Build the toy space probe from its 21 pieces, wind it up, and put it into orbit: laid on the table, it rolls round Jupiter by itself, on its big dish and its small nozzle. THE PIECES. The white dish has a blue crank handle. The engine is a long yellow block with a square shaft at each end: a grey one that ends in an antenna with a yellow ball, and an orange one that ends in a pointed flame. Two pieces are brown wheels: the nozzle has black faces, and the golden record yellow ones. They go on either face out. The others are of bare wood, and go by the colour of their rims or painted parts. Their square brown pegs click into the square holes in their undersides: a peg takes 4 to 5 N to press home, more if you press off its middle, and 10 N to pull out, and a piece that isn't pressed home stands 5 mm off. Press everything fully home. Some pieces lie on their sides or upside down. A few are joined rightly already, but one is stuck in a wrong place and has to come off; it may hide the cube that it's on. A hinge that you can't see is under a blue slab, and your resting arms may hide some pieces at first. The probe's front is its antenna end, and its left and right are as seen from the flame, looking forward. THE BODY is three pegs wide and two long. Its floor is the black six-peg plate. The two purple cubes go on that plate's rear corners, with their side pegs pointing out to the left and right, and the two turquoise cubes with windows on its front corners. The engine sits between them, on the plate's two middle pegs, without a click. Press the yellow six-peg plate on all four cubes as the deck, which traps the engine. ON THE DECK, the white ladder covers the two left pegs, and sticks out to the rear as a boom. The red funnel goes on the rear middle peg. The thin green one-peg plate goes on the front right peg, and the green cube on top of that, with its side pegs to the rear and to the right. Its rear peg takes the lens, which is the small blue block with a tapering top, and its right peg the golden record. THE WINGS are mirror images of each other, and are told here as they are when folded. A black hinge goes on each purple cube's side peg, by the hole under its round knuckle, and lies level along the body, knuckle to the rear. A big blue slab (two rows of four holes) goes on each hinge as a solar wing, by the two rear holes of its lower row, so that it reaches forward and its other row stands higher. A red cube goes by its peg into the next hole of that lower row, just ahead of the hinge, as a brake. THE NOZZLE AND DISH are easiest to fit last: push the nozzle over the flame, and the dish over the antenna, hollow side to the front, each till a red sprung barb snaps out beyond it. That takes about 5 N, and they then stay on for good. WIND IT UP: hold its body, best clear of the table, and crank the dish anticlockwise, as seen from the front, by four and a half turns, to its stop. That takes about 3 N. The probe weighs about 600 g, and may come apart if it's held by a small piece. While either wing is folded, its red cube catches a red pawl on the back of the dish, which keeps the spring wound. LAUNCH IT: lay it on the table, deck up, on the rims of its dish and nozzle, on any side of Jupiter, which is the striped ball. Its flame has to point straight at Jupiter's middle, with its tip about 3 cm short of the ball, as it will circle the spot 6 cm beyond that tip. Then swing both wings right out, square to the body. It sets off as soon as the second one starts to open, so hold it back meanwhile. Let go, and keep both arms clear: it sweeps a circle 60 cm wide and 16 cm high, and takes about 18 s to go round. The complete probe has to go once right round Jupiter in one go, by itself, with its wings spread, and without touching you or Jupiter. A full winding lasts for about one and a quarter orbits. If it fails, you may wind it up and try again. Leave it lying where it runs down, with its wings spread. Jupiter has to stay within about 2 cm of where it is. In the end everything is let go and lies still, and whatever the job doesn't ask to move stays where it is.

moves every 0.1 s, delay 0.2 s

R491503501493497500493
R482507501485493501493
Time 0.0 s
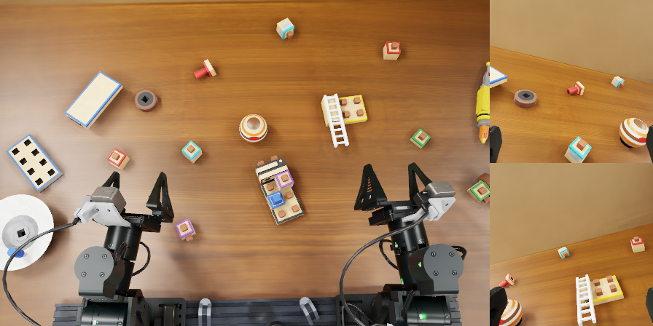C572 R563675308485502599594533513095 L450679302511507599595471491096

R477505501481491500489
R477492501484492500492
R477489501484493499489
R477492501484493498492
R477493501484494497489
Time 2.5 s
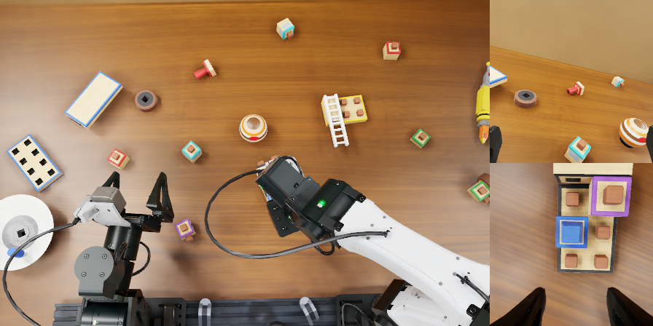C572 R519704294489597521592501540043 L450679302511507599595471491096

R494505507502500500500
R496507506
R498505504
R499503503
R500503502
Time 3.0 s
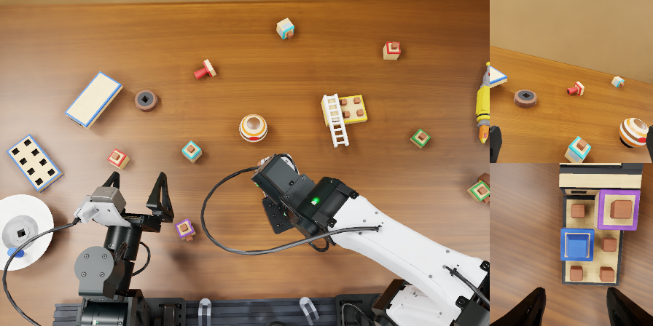C572 R517705296488597522592502540043 L450679302511507599595471491096

R500503502
R500503502
R500503502
R501503502
R501502501
hold
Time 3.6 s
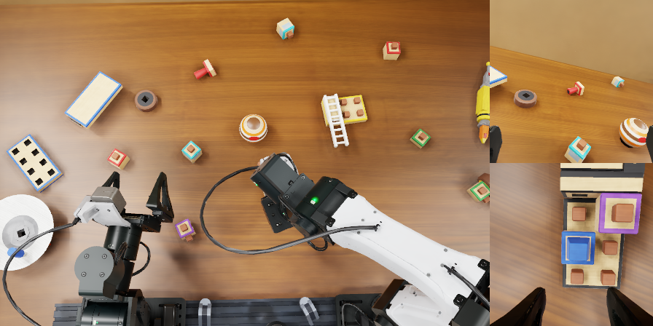C572 R517705296488597523592502540043 L450679302511507599595471491096

hold
hold
hold
R501508506500502499500
R503516512500503499500
R505515509500503499500
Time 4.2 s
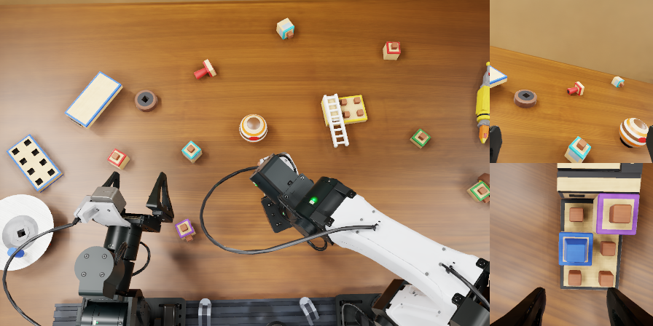C572 R517706297489596524592501539043 L450679302511507599595471491096

R505515508
R503513509
R503512508
R505511506
R503509507
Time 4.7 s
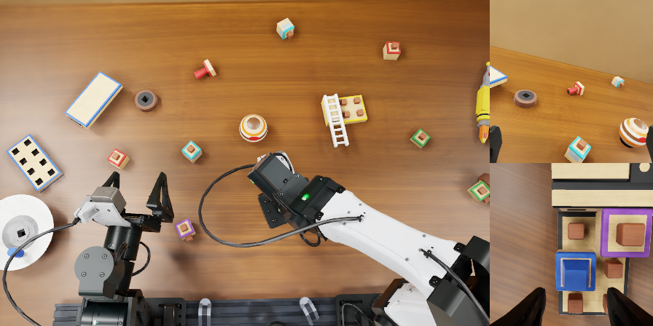C572 R516713300490596524592500538043 L450679302511507599595471491096

R503509508
R504506506
R503506504
R502506503
R502506502
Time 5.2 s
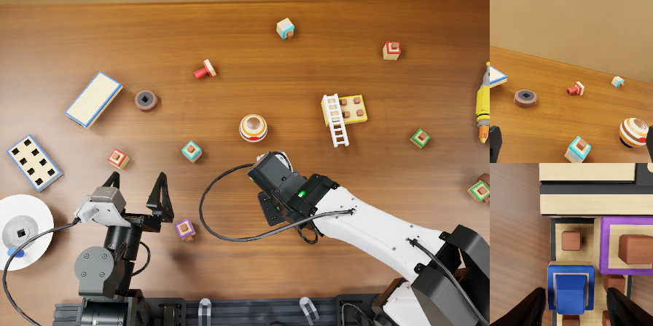C572 R516716301490596525593500538043 L450679302511507599595471491096

R501504500
R499502499500499499500
hold
R501502501
R501502501
hold
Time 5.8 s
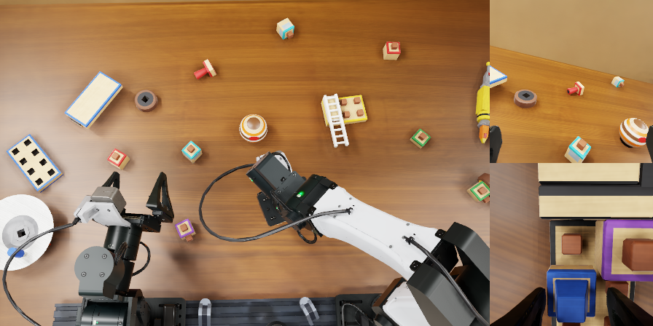C572 R516717301490596525592500538043 L450680302511507599595471491096

R501502501
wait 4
R500501500499500500491
R500501500499500500491
R499501499499500500494
R499498500
R499496500
R499496500
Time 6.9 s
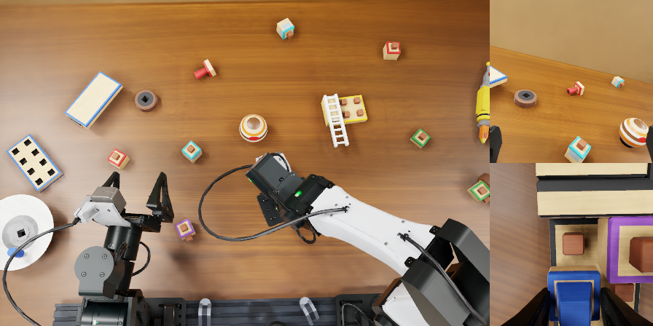C572 R517718301492597524592499538034 L450680302511507599595471491096

R498498501
R499499501499501502500
R499500501
R498501501
R498502501
R498502501
R499503501
R500503500
R500502500499500501500
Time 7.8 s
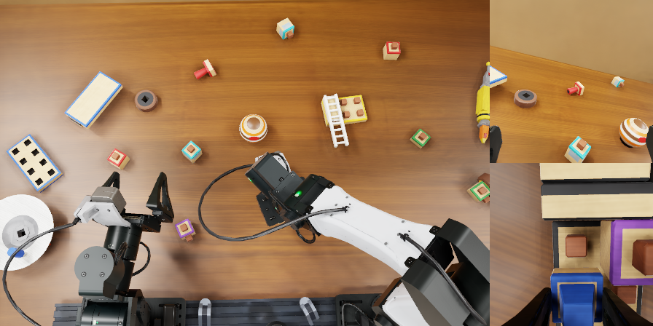C572 R516718302491597524592499538034 L450680302511507599595471491096

R500502500500500500500
R500502500500500500487
R500502500500500500487
R501502499499500500490
R501502499499500500490
R501502499500500500490
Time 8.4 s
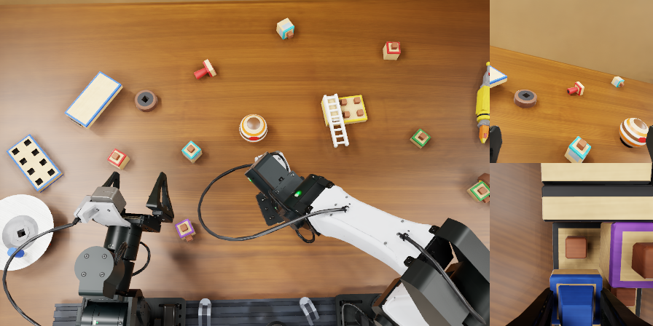C572 R516718302490596525592500538031 L450680302511507599595470491096

R501502499
R501502499
R501502499
R501502499
R501502499
R501502499
R501502499
R501502499
R501502499
R501502499
R501502499
R501502499
R501502499
R500487502
R499472505502501502490
R497471506503501503490
R489469508503504511490
R481467509503508518490
R476464511503510524490 L508490498496505495500
R473463512503511527490 L516479497492510490500
R476466509502511526490 L524466496492514485500
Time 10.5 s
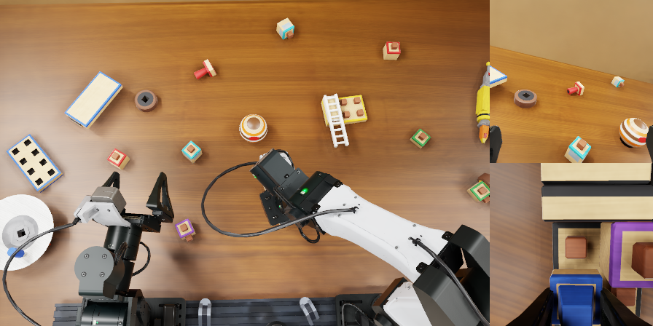C572 R515714302483596523594508534031 L450680302512509599595470491096

R480471504500510525490 L528455496495516482500
R481471502499509525490 L529459495496517480495
R482469502498508525490 L530464495495518479495
R482466502498507525490 L530466493495519478495
R483465502498506526490 L529465492495519478500
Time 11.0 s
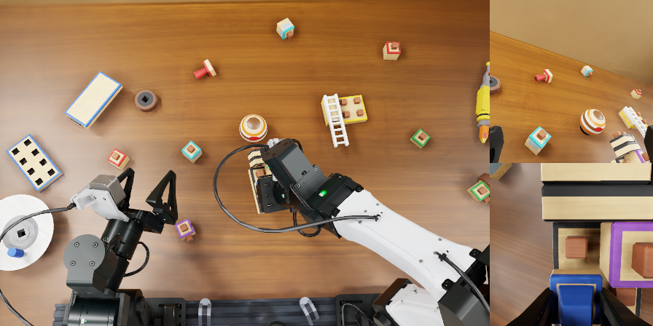C572 R507706305458586528590537522031 L459671301532515593584450479092

R484462500498505527490 L528465490496520478500
R485460498498505527490 L528465489496520479500
R486456496498503528490 L527468486495521479500
R487454495497502528490 L526468484494521480500
R490452493497500528490 L524470481493522481500
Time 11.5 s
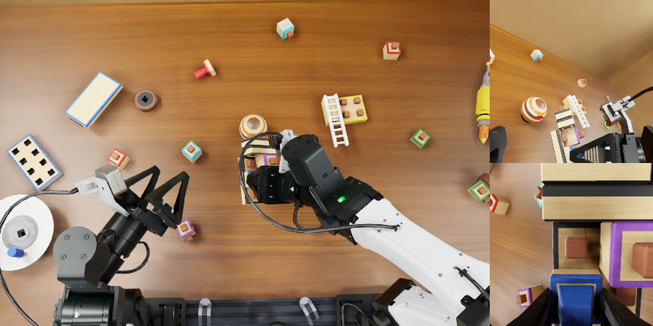C572 R502695307435569532575564515031 L469663299556509582562429466089

R491451491497498528490 L523471480493523482500
R494450487497496528490 L522473478492523484500
R496449484497495528490 L521476476490524485500
R498448479498492527490 L519479474489524487500
R500447476498490526490 L517480473489524489500
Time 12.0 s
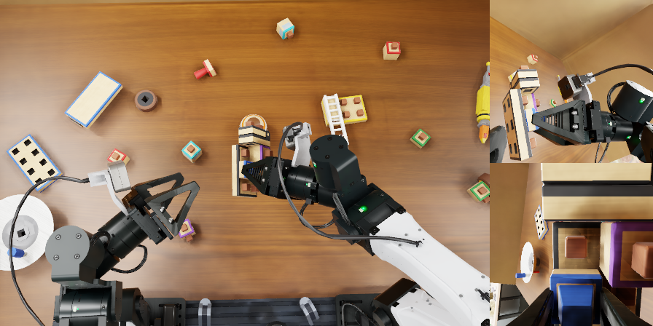C572 R499680307416543532549586514031 L477656292577501564535415460089

R504449471498488525490 L515485472488524491500
R506450467499486524490 L513487472487524492500
R504464472498488517490 L509489479490518495500
R506469470498487513490 L508495481489517496500
R508472470500487512490 L507499484490515497500
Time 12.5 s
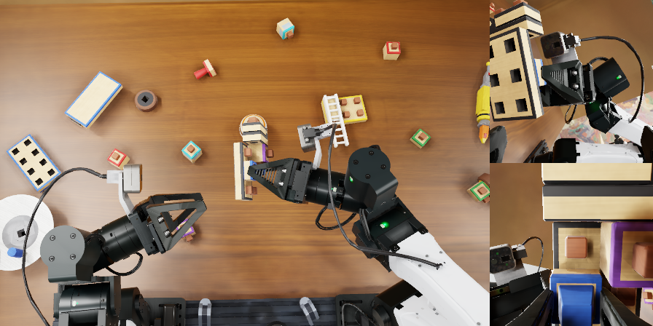C572 R501663300404514523519596519031 L482654283591499541514407467089

R509470470502488512490 L507501486491514498500
R506475475501490509490 L505502490492511498500
R506482477500491506490 L508501495495507499500
R506485480501492505490 L510502498495504499500
R506485481502493505490 L511503502496502500500
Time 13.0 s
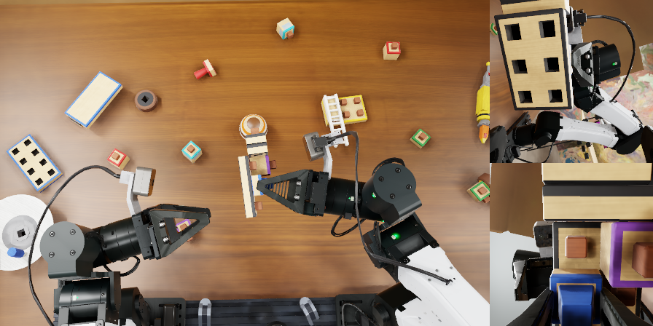C572 R503657292401502512504598520031 L485654279596499527507404472089

R505485483503493504490 L508502507496499500500
R505487485502494503490 L506501509497498500500
R505487486502495503490 L505500509
R505487486503495503490 L506499509
R505487486503496503490 L506498509
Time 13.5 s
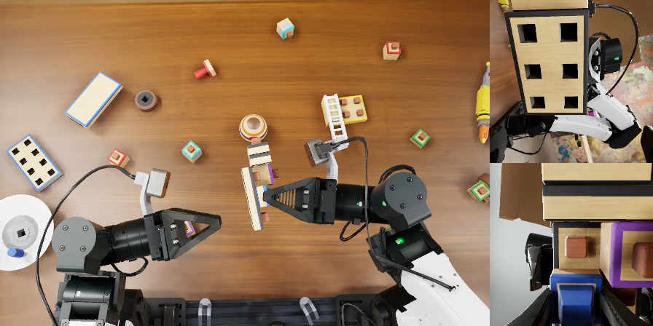C572 R505654287400498505499598521031 L489655277597500522505403476089

R504489489502497503490 L504498509500497500500
R503490492502498502490 L502498508501497500500
R502492495 L501498507
R501492496 L500498506
R501492496 L500499506
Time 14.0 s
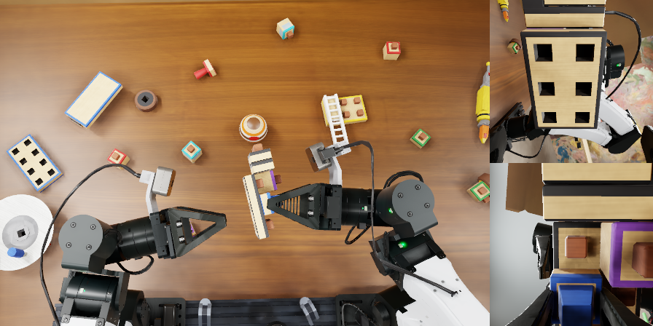C572 R506653285400496501496597522031 L490655278597499523505403476089

R501492496 L500499505
R501493497 L500498504
R500495499 L500498502
R500497500 L500497501
R500497500 L500497500
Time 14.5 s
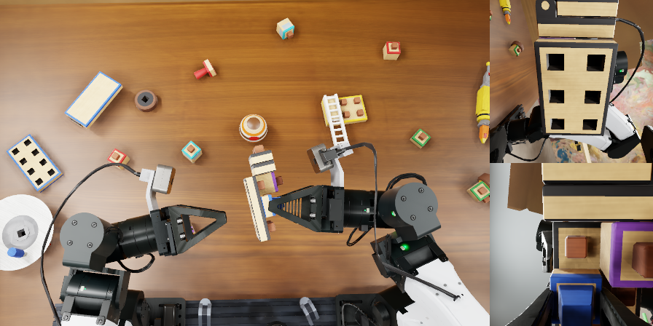C572 R507652284400495501495597523031 L490655279597500524506403477089

R500497500 L500497500
R500497500 L500497500
R500497500 L500497500
R500497500 L500497500
R500497500 L500497499
R500497500 L500497499
R500497500 L500498499
R500497501
R500497501
R500497501
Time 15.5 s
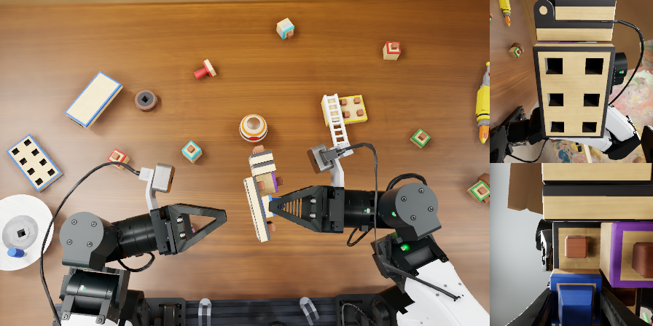C572 R507652284400495501495597523031 L490655280597500525506403476089

R500498501
hold
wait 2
L509497502501500500500
L517495504502500499500
L514497506
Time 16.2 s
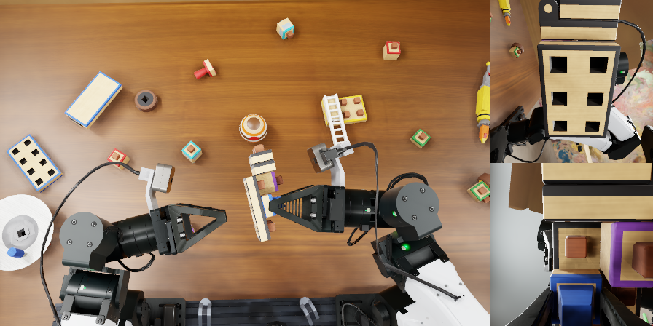C572 R507651284400495501495597524031 L491655279597499523505403476089

L512501512499495499500
L512501512498494500500
L511502512497495500500
L509501512498494500500
L508501511499495500500
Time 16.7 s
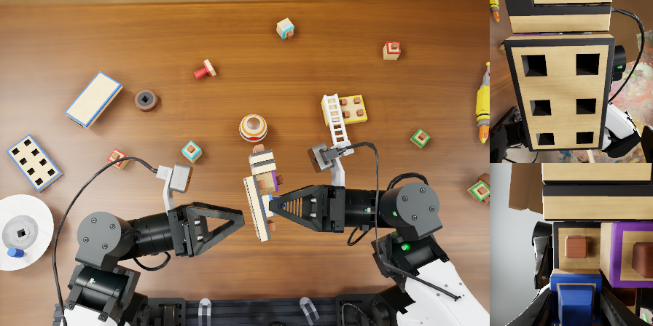C572 R507651284400495501495597524031 L498653279598498521504404473089

L508500510499496499500
L506500509500496500500
L506501508499496500500
L507501508499497500500
L505501508499497500500
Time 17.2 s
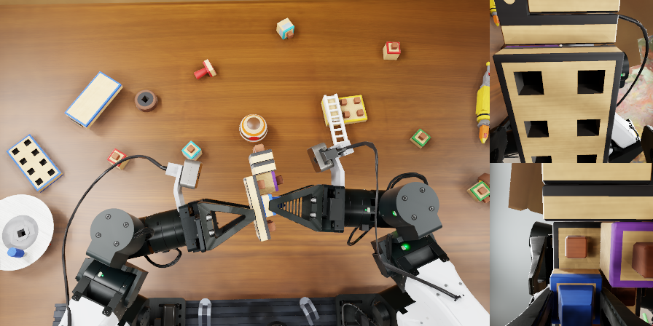C572 R507651284400495501495597524031 L501653281597497523504404473089

L502503507498497501500
L500504505498497501500
L500503504
L500503503
L500503503
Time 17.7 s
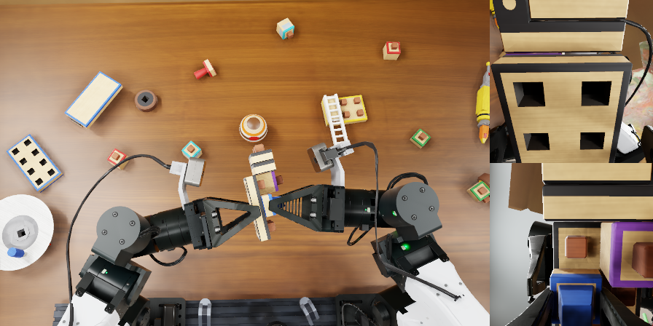C572 R507651284400495501495597524031 L502653282597498525504403474089

L500502503
L500503503
L500502502
L500502502
L500502501
hold
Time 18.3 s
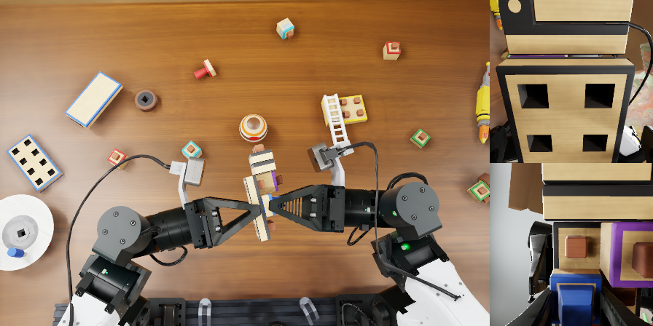C572 R507651284400495501495597524031 L502653282597498526505403475089

hold
L500501500499500500463
L500501500499501500463
L500501500499501500483
L500500499500501500490
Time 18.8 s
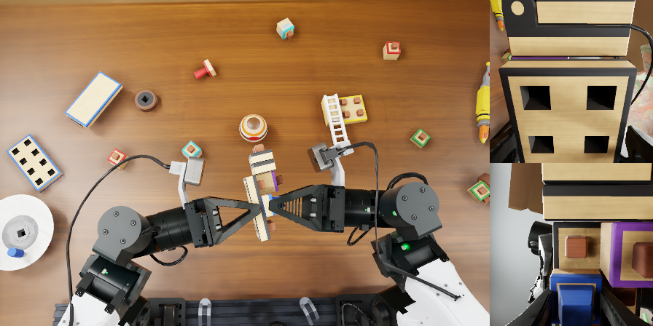C572 R507651284400495501495597524031 L502654283596499526506403476063

L500500500500501500490
L500500500500500500490
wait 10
R501501503500502500490 L499499500
R502501506500504501490 L498498500501500499490
R502500509500505501490 L497498499
R503500511500507501490 L496498499
R504500513499508501490 L496498499501500499490
R505500515499509501490 L495498499
R505500515499509501490 L495498499501498499490
